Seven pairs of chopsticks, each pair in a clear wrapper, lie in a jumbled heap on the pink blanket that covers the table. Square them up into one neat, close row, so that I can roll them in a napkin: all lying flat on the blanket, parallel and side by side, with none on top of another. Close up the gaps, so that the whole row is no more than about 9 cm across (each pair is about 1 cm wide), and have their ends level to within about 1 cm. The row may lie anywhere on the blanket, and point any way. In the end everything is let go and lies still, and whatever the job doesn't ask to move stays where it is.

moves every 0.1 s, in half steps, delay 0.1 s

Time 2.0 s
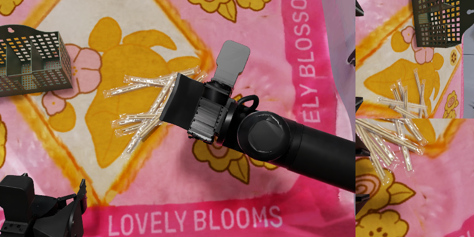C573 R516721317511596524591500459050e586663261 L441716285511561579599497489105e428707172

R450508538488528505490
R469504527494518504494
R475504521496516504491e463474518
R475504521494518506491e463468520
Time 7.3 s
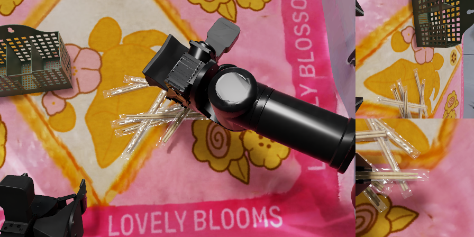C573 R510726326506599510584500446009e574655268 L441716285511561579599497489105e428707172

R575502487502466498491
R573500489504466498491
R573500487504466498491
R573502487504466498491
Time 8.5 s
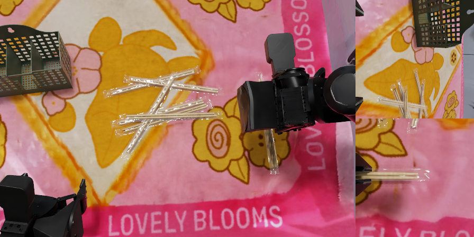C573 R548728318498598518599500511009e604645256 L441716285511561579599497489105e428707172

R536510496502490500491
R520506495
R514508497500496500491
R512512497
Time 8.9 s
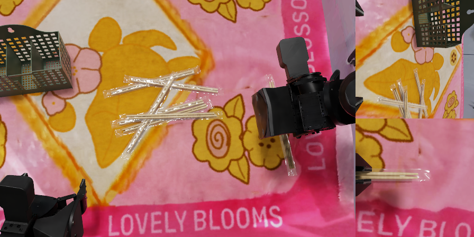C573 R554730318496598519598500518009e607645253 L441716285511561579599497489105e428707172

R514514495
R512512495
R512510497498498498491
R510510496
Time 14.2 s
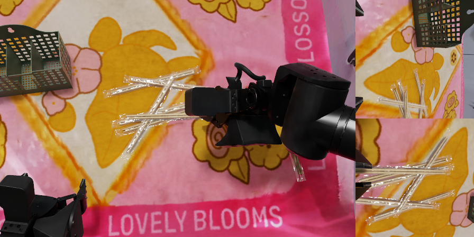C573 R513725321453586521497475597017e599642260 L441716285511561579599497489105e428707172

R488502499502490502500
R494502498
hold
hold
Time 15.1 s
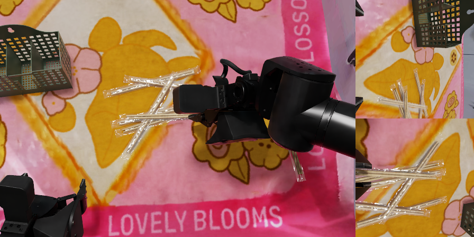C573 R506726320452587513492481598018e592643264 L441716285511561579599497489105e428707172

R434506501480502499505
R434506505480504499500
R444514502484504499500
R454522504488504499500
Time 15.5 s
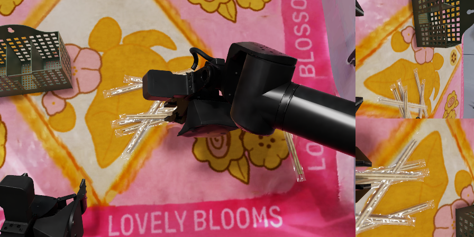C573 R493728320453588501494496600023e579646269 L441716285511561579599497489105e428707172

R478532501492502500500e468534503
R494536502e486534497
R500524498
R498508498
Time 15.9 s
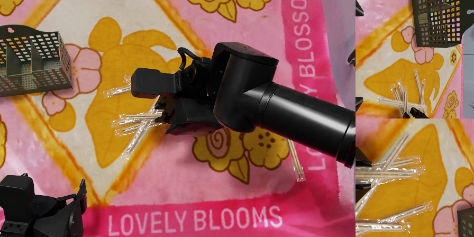C573 R489734320453588498495500600023e572650270 L441716285511561579599497489105e428707172

R498500500500500500476
R500500502500500500476
R498498502500500500486
R500498500500500500491
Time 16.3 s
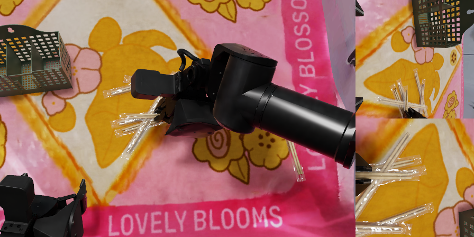C573 R489734320453588497495500600010e572651270 L441716285511561579599497489105e428707172

R500498500500500500491
R500498500500500500491
R500482500
R500464500
R500452504
R500450506
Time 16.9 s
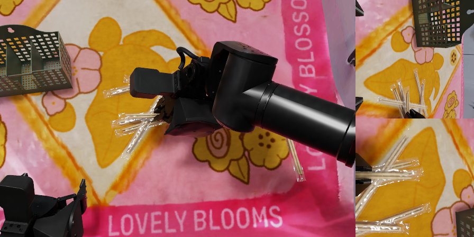C573 R488731320454588497495501600010e573649270 L441716285511561579599497489105e428707172

R500468504
R500486502
hold
hold
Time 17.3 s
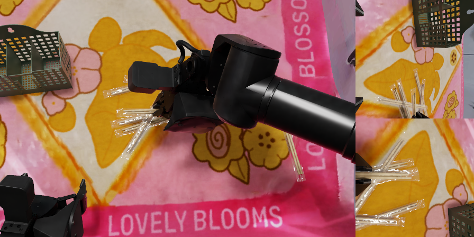C573 R488726320453588497494500600010e574646270 L441716285511561579599497489105e428707172

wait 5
R514500501500510500491
R526500501500518500491
R542502498500528500491
R550502496500534498491
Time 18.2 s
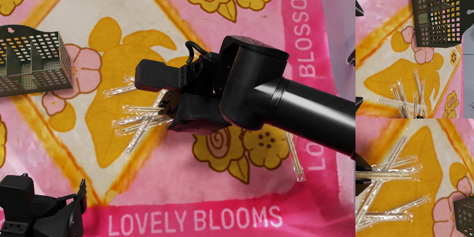C573 R491725321453588501502500600010e576646270 L441716285511561579599497489105e428707172

R554502492498536498491
R552500494498536500491
R554502494498538500491
R554502494498538500491
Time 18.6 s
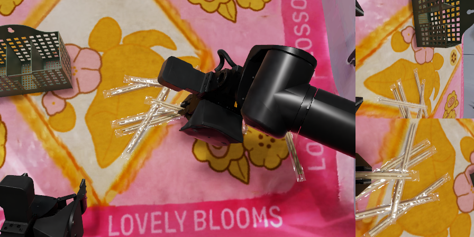C573 R504726320457589515532499595009e587649265 L441716285511561579599497489105e428707172

R552502492498536500491e537536472
R554504494498538500491e533538469
R550504492496538500491
R554504494498538500491
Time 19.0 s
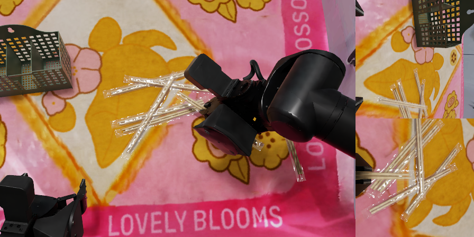C573 R516726320465590526558499582009e595654260 L441716285511561579599497489105e428707172

R554504496498538500491
R556506494496538500491
R554504496498538500491
R556504496498538500491
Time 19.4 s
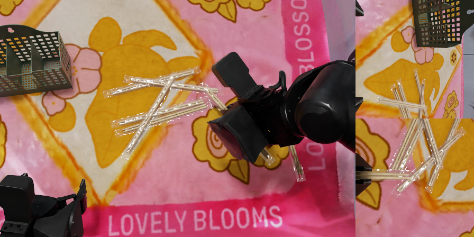C573 R527726319474591534578499562009e601658254 L441716285511561579599497489105e428707172

R556506494498538500491
R556506496498538500491e528522465
R552512494498534502491e524522465
R546518494498528502491
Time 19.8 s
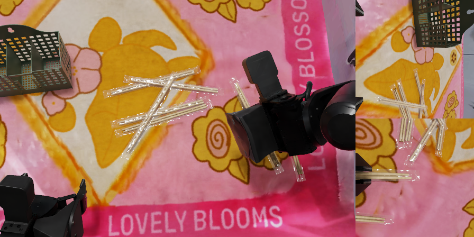C573 R539726319485591539592499538009e607660248 L441716285511561579599497489105e428707172

R540518494496522500491
R524510495498514500491
R518512499500508500491
R516514497
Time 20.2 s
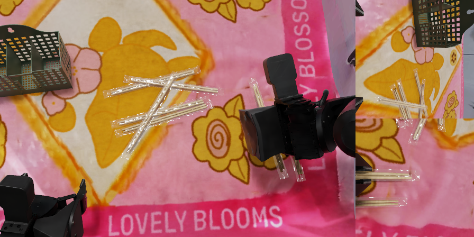C573 R546729318490591540597500525009e610662244 L441716285511561579599497489105e428707172

R516516497500504500491
R512512499
R508512498498502500491
R510510500498504500491
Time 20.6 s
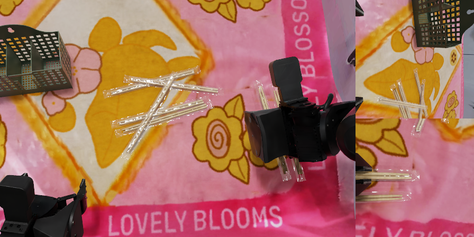C573 R549731318491591540597500523009e611662242 L441716285511561579599497489105e428707172

R512510501
R510512498
R508510498
R504506498
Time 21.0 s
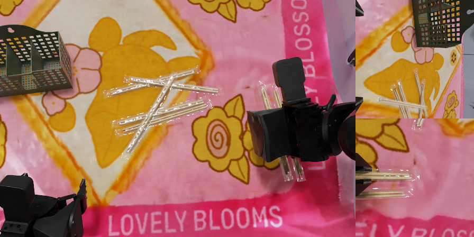C573 R551733318491591539598500522009e612662242 L441716285511561579599497489105e428707172

R502504500
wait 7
R500508496
R502514494
R502516494
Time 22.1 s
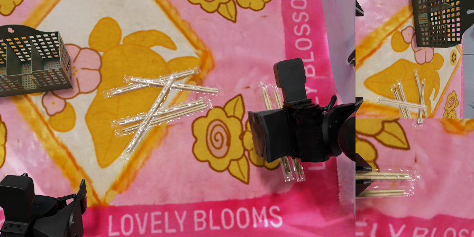C573 R551734318491591539598500522009e612663241 L441716285511561579599497489105e428707172

R502512496
R502506498
hold
R500500500500500500514
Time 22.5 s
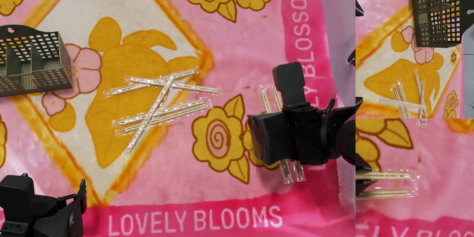C573 R551736317491592539598500522009e612663241 L441716285511561579599497489105e428707172

R500500500500500500505
hold
hold
hold
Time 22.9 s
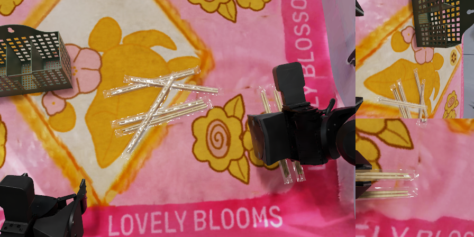C573 R551736317491592539598500522015e612663241 L441716285511561579599497489105e428707172

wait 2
R498478502500498500500
R494454502498496500500
R476454507498482500500
R460466510498468500500
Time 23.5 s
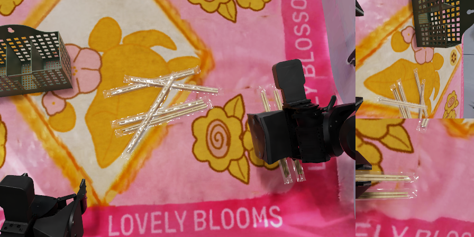C573 R550732316490592537597500525015e611662242 L441716285511561579599497489105e428707172

R452476510496464498500
R452476510494464496500
R450476510496464496500
R449476512496464496500
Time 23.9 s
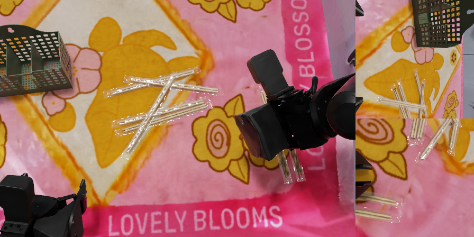C573 R541728317483594530587501549015e605659250 L441716285511561579599497489105e428707172

R452482510496464496500
R452486510496464496500
R452490508496464494500
R450492508496464494500
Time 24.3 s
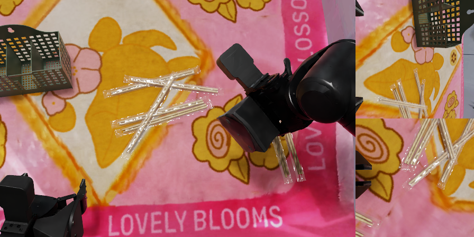C573 R531725319478595521571501571015e596655259 L441716285511561579599497489105e428707172

R450494506498462494500
R454496506498462492500e456448534
R454496506498462492505e453446532
R460494510500464490505
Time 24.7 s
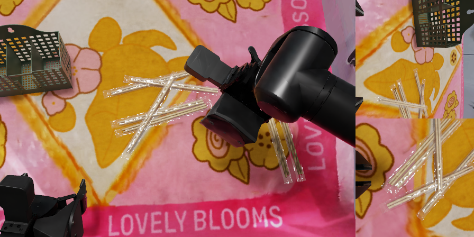C573 R520725319477597511549502587015e587648266 L441716285511561579599497489105e428707172

R458496508500464490505
R454498506500464490500
R456498508500464492500
R456498508500464492500
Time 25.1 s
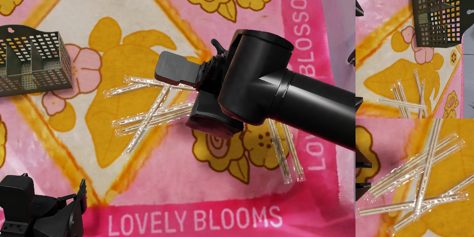C573 R510725320480598504524501597020e576641270 L441716285511561579599497489105e428707172

R458500508500464490500
R458498506500466492500
R476498507502480494500
R482498507502484496505
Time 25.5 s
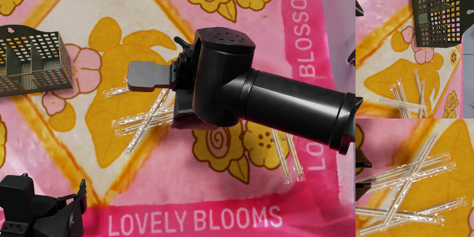C573 R501725321484599499500501600020e566637273 L441716285511561579599497489105e428707172

R480500505502482496505
R478498503502482496500
R482498503500486496500
R488498503500492498500e488512499
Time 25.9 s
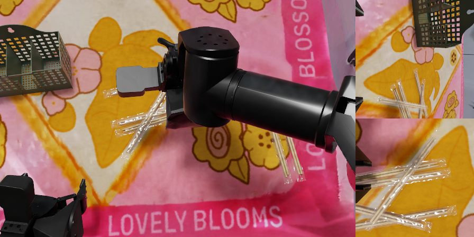C573 R497725322487599498488500599024e561637273 L441716285511561579599497489105e428707172

R490498504502492498500e492514500
R486502499500492500500
R484500499500490500500
R486500499500490498500
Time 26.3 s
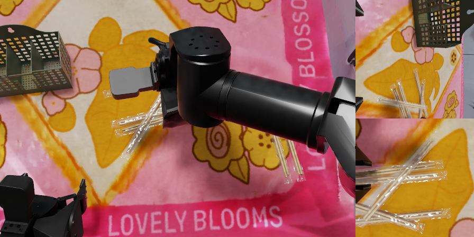C573 R496724322488599498482500598024e560638273 L441716285511561579599497489105e428707172

R492500502500494498500
R496498502
hold
hold
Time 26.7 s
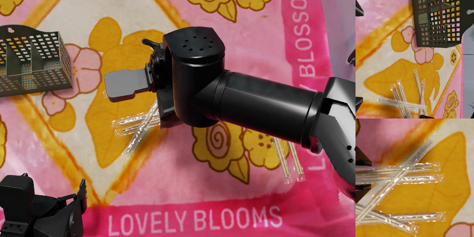C573 R494725322489599497478500598024e557638273 L441716285511561579599497489105e428707172

hold
R498498502500508500500
R498500502500516500500
R492500504500526502500
R492500502498534502500
R492500502498536504500
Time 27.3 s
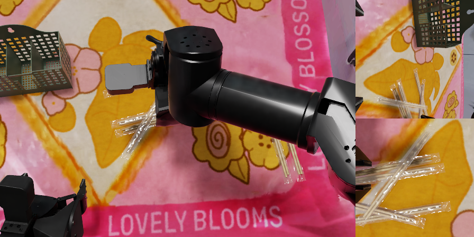C573 R494725323489599499493500600024e556639273 L441716285511561579599497489105e428707172

R490500502498536504500e486530497
R492500502496538504500e484534497
R488502499496538506500
R488502499498536504500
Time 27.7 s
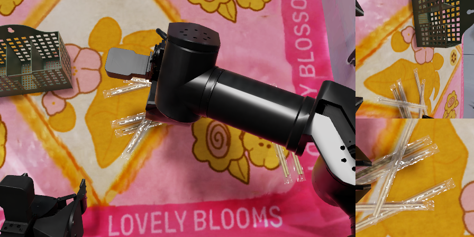C573 R494725324488599502520500598024e553644273 L441716285511561579599497489105e428707172

R490502500498536504500
R488500499498536506500
R490502500496538506500
R488502497496538506500
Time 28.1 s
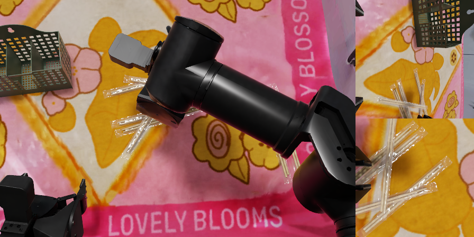C573 R493725326488599506542500591024e550648272 L441716285511561579599497489105e428707172

R488502497496538506500e478514495
R486502495496538508500e488490501
R494500504498538504500
R501498512500538502500
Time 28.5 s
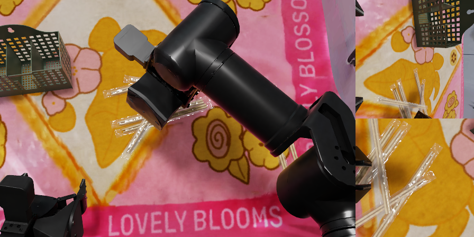C573 R491725325486599507565503576024e546651271 L441716285511561579599497489105e428707172

R506498510500538502500
R496502504498538504500
R492506500498538506500
R496506502500538504500
